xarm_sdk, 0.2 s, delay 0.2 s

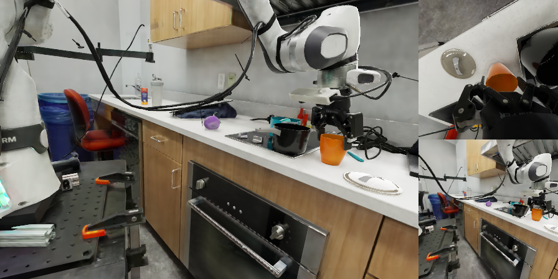R 762 -80 51, 24 -1 -97, 10 100 2, 88. Camera 209 -476 201, 37 89 -26, 93 -36 6
arm.set_servo_cartesian([761.8, -79.9, 50.5, 179.0, 13.9, 174.1])
arm.set_gripper_position(849)

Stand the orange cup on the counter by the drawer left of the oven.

arm.set_servo_cartesian([765.6, -82.2, 52.8, 179.8, 15.0, 173.8])
arm.set_gripper_position(850)
